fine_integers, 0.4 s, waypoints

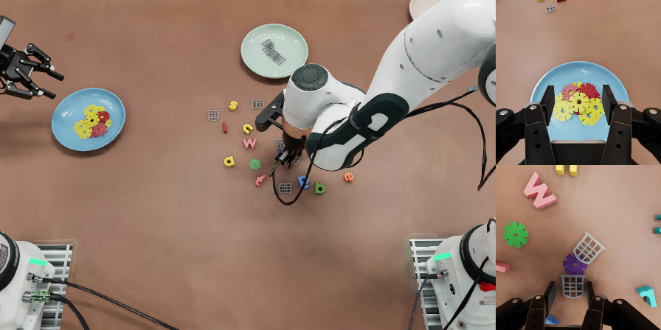R 293 -138 15, -2 1 -100, 75 -66 -2, 44. L 429 456 163, -17 -77 -61, -98 22 0, 53. Camera -214 -5 1083, 42 -1 -91, -2 -100 0
29338,-13804,1514,-28476,-12952,199,4421,42877,45577,16289,14617,-18218,7116,5278

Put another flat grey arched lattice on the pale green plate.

29570,-13839,1216,-28571,-13117,-35,4408,42877,45577,16289,14624,-18208,7103,5307
